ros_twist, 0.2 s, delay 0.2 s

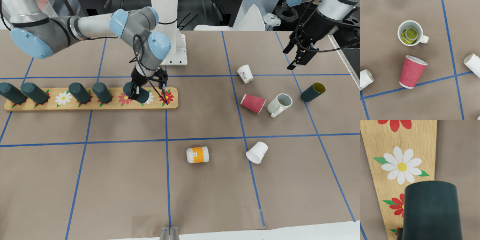R 409 -164 155, -1 -48 -87, 100 -2 0, 68. L 420 454 350, 8 -11 -99, 97 -21 10, 88. Camera 856 3 810, -41 7 -91, 6 100 5

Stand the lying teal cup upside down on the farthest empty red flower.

right_twist: {linear: {x: -0.061, y: -0.067, z: 0.016}, angular: {x: -1.17, y: 0.03, z: 0.13}}
right_gripper: {position: 0.027}
left_twist: {linear: {x: 0.000, y: 0.000, z: 0.000}, angular: {x: 0.00, y: 0.00, z: 0.00}}
left_gripper: {position: 0.088}
